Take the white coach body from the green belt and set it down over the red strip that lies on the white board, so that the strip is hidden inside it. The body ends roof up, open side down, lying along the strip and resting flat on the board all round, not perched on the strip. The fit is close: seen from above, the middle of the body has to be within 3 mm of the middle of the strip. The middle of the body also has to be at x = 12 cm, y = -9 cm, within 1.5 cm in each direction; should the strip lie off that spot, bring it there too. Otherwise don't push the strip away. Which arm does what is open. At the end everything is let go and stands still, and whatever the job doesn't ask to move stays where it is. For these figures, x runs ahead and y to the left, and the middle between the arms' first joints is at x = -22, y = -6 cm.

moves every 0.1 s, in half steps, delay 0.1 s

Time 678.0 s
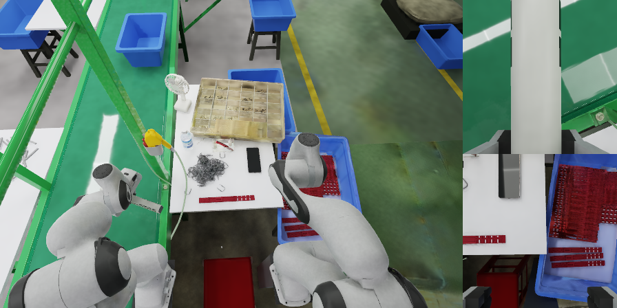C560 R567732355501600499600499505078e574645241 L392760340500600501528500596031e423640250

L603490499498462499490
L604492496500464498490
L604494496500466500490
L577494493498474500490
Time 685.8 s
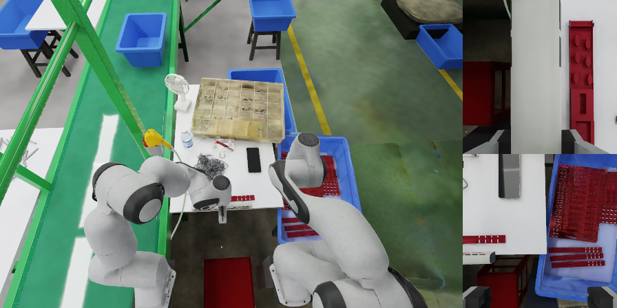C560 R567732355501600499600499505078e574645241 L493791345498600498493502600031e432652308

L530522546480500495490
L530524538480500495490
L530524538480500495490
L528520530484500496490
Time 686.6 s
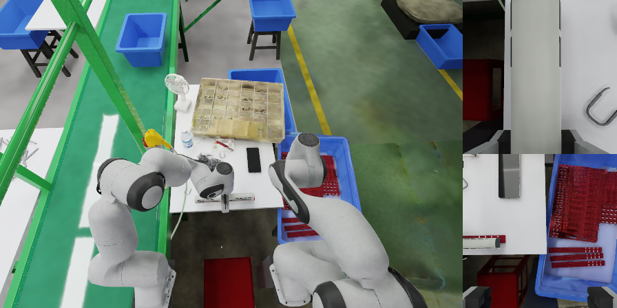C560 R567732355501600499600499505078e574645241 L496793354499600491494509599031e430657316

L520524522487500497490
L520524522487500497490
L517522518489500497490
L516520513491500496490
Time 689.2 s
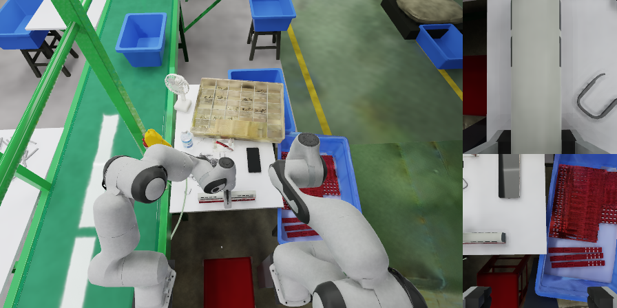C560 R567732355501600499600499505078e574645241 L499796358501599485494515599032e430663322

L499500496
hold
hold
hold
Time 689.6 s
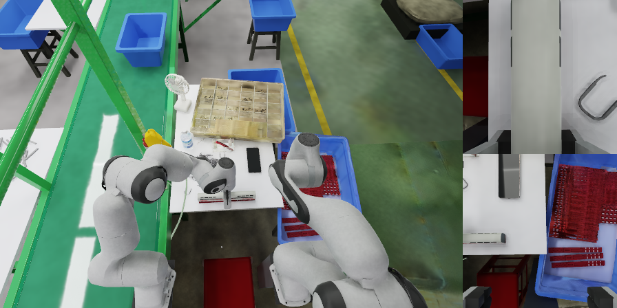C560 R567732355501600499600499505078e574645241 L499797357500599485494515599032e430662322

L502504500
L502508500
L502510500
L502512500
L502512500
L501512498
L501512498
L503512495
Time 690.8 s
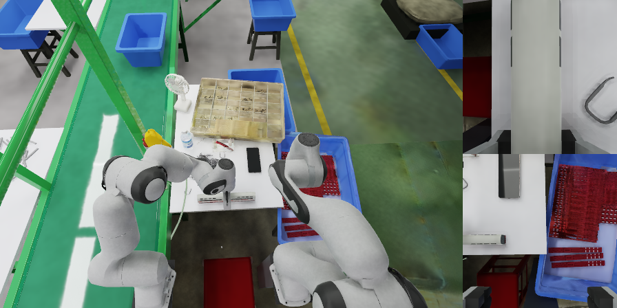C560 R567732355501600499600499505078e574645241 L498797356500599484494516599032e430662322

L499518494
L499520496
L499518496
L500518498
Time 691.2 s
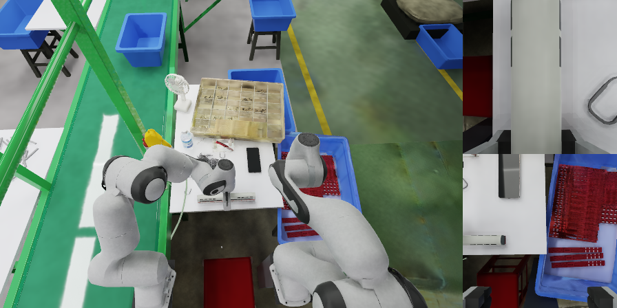C560 R567732355501600499600499505078e574645241 L498797356501599484494516599032e430662322

L500518498
L500518498
L500518498
L500518498
L500516498
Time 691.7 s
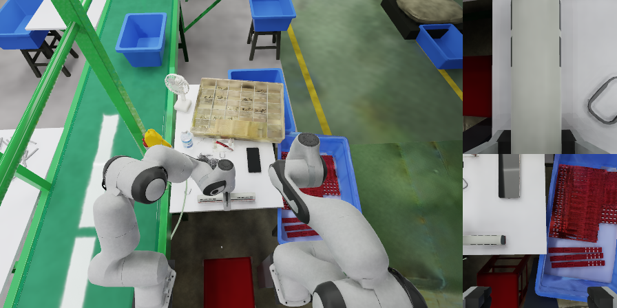C560 R567732355501600499600499505078e574645241 L498797356501599485494515599032e430662321

L499516496
L499518496506498500490
L499520496513498501490
L499520496517500502490
L501520496519500501490
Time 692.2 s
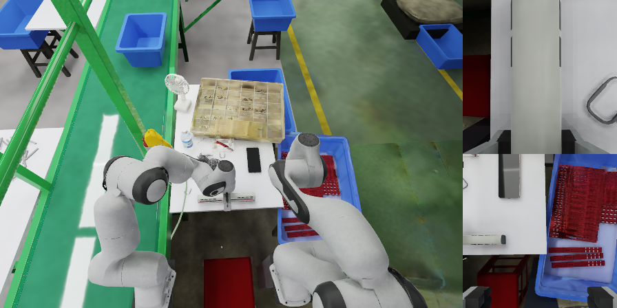C560 R567732355501600499600499505078e574645241 L499798356500599489493511599032e432662320

L501518496519500501490
L500516498519500501490
L500512500515500500490
L500506502511500501490
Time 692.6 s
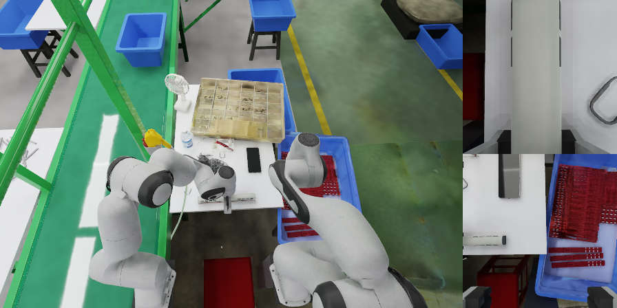C560 R567732355501600499600499505078e574645241 L499800355500600497493503600032e435661319

L500506502
L499506502
L499506502
L499506502
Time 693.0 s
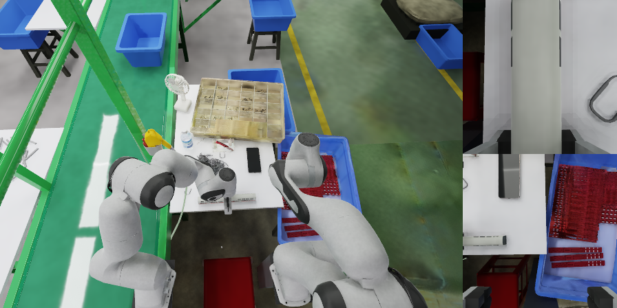C560 R567732355501600499600499505078e574645241 L499800355500600499493501600032e437661318

L499506502
L499506502
L498504500500500500525
L498504500500500500525
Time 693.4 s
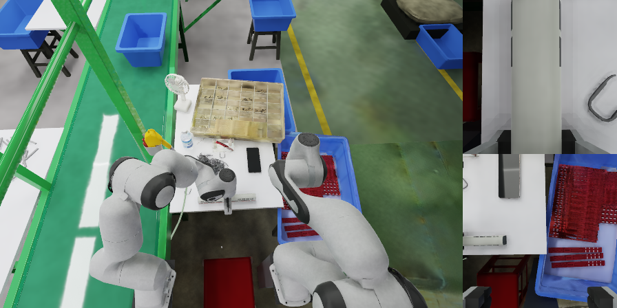C560 R567732355501600499600499505078e574645241 L499800355500600500493500600036e437661318

L498504500500500500520
hold
L506500500
L506500500
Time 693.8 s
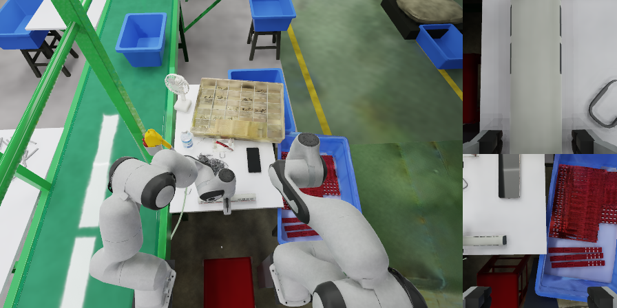C560 R567732355501600499600499505078e574645241 L498800355499600500493500600055e437661318

L506500500
L504502501
L504494501
L504486501
L504458501498500499510
L504432501498500499510
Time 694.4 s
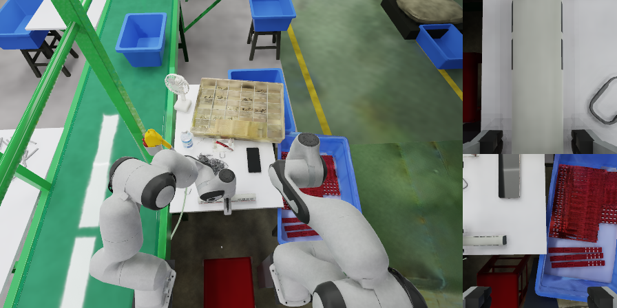C560 R567732355501600499600499505078e574645241 L499800355500600500493500600059e436660317

L499390502498500500519
L488358501499502502513
L481338497499504504508
L473330492501504506500
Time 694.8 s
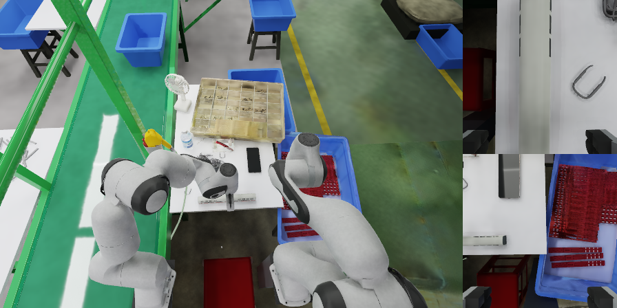C560 R567732355501600499600499505078e574645241 L503784357503600499492501600078e433654309

L470378487502504508500
L469426483500504508500
L472470480498504507500
L477494481495502503500
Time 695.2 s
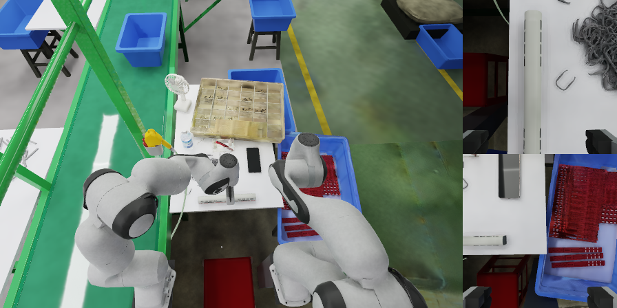C560 R567732355501600499600499505078e574645241 L501769357501600502492498600078e431646297

L482502484494502501500
L484500487494502501500
L487498491
L493494496
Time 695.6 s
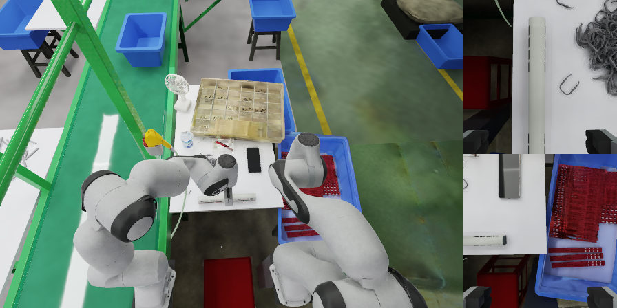C560 R567732355501600499600499505078e574645241 L499770356500600500493500600078e431645295

L497494497
L500494498
hold
hold
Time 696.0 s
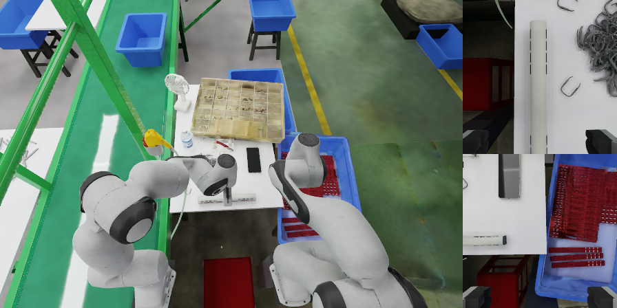C560 R567732355501600499600499505078e574645241 L499769355500600500494500600078e431645294

hold
hold
hold
hold
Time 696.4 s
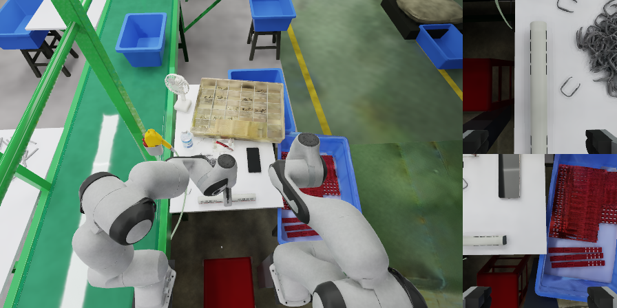C560 R567732355501600499600499505078e574645241 L499769355500600500494500600078e431645294

hold
hold
hold
hold
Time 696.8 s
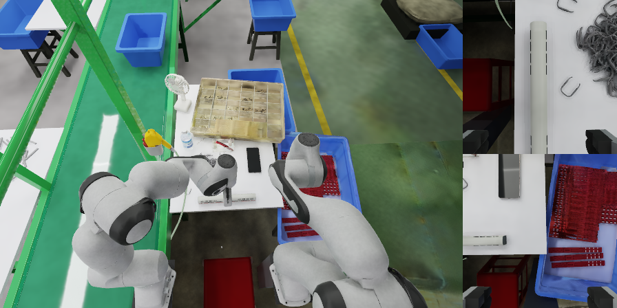C560 R567732355501600499600499505078e574645241 L499769355500600500494500600078e431645294

hold
hold
hold
hold
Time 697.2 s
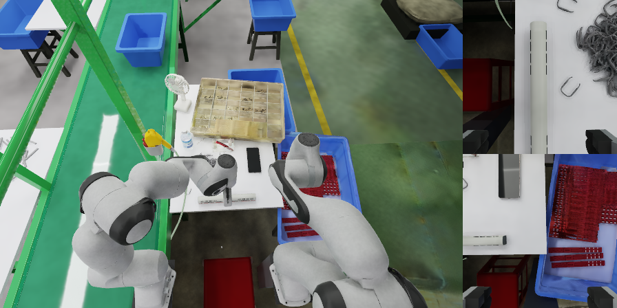C560 R567732355501600499600499505078e574645241 L499769355500600500494500600078e431645294

hold
hold
hold
hold
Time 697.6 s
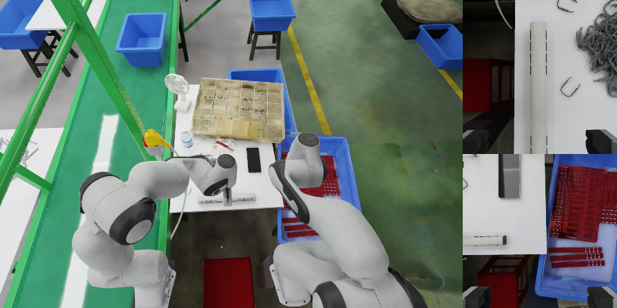C560 R567732355501600499600499505078e574645241 L499769355500600500494500600078e431645294

done
